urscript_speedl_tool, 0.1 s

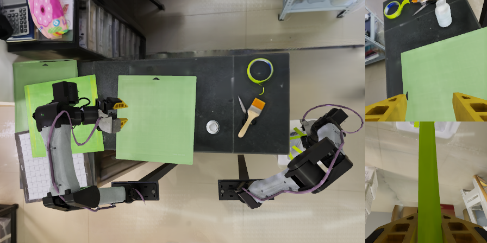R 317 1159 -132, 15 87 -47, 96 -1 28, 15. L -363 813 12, 72 69 7, -16 27 -95, 42. Camera 1055, -20 98 -2, 98 20 0

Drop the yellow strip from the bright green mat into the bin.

speedl(in_tool([0.016, 0.004, 0.047, 0.01, -0.14, -0.04]), a=5) # right
rq_move(227) # right
speedl(in_tool([-0.006, 0.002, 0.006, 0.00, 0.00, 0.00]), a=5) # left
rq_move(142) # left
